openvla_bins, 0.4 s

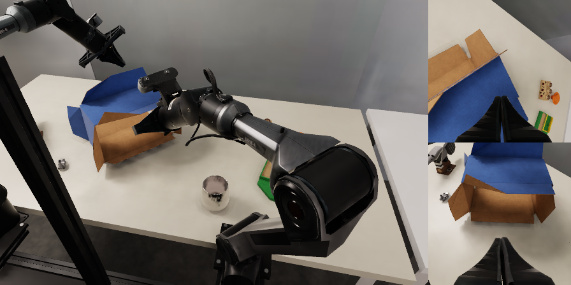R -128 -53 682, -48 5 87, 80 -39 46, 0. L -277 -240 870, 52 39 76, 81 -51 -30, 0. Camera 630, 1 -77 -64

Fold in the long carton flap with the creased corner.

127 128 128 128 128 128 0 140 159 145 99 94 93 0
